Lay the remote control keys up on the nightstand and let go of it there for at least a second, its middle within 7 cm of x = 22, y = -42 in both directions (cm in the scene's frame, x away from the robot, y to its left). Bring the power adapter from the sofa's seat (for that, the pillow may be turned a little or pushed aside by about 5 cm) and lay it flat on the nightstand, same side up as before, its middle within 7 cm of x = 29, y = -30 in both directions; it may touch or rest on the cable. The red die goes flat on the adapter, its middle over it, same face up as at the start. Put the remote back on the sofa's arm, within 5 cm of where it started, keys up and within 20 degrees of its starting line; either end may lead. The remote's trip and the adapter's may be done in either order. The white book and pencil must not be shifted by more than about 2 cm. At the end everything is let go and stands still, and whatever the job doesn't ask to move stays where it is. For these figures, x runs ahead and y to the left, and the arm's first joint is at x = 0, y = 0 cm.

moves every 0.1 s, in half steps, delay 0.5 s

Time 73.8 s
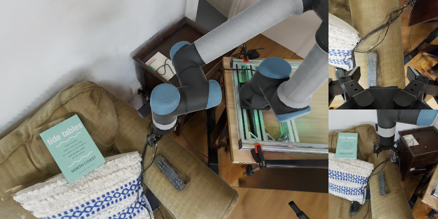C562 R501689311500600500575500566085

R514520473
R508512488
R505506493
R502504497
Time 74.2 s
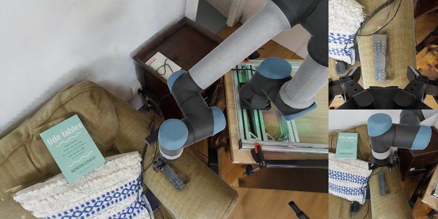C562 R506700295500600500576500565085

hold
hold
hold
hold
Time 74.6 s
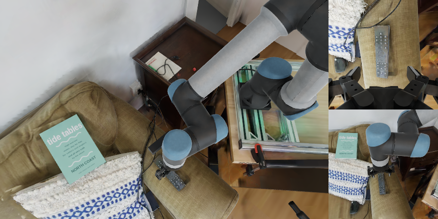C562 R508702292500600500576500565085

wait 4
R494532501506502495500
R487610501520502482500
R483690503532500471500
R487712505537500467500
R494672505530500474500
R499618504521500483500
R502566504511500491500
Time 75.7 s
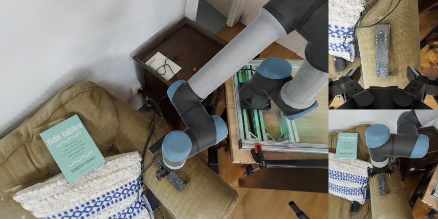C562 R507704291501600501576498565085

R503534502506500495500
R503518499
R503510499
R503504499
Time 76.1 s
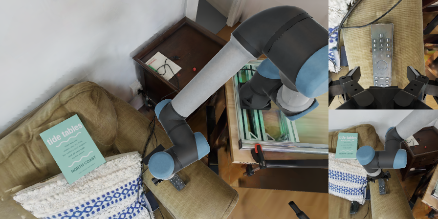C562 R505727292513598514575481563085

hold
hold
hold
R500498500499500502460
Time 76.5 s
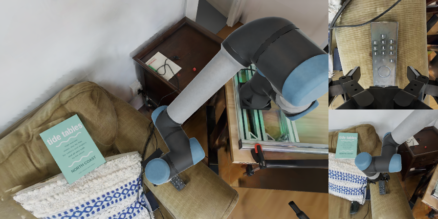C562 R506731292516597517574477563085

R500498500499500502460
R500498500499500502460
hold
R500496500500500500460
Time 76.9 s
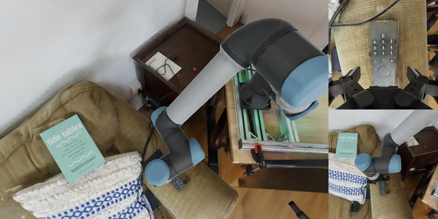C562 R506731292516597517574477563085

R500496500500500500460
R500496500500500500460
R500498500500500500460
R500488500500500500460
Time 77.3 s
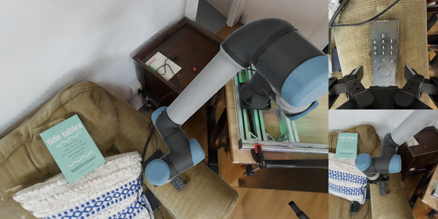C562 R506731292515597517574477563061

R499480502500500500460
R499456509500500500460
R497434515
R492418529
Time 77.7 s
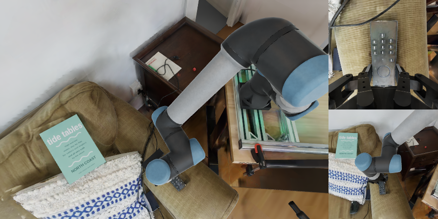C562 R506731292515597517574478563040

R489408544
R487414554
R484422562
R488444550
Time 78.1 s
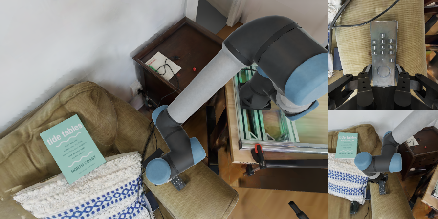C562 R506727292515597517574478563040

R491464535
R495482521
R498492511
R500498507
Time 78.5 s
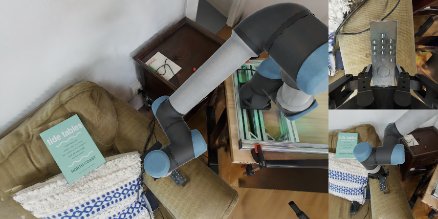C562 R505717297515597516574478563040

R499500504
hold
hold
hold
